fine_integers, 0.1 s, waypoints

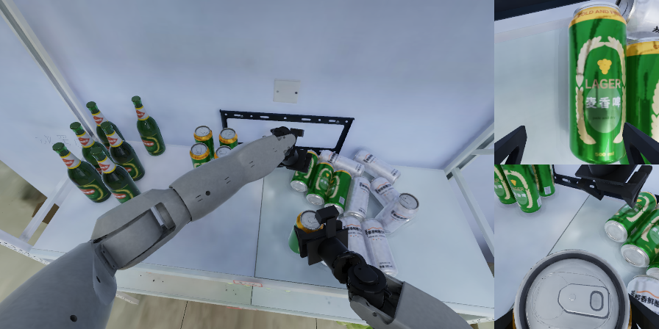R 436 -53 169, 77 39 -51, 45 -89 -1, 66. L 694 -20 87, 33 -30 -89, -27 -94 22, 80. Base. Head 8 52. Camera 149 68 767, 61 9 -79, 15 -99 0
43594,-5347,16872,-24676,-5880,-14125,6633,69380,-2035,8735,28008,-3341,5450,7997,0,0,0,1397,9135

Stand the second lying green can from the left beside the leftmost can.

43602,-5288,16908,-24647,-5837,-14131,2536,71872,-2608,9426,28171,-3383,4428,8081,-1,1,-6,1396,9146
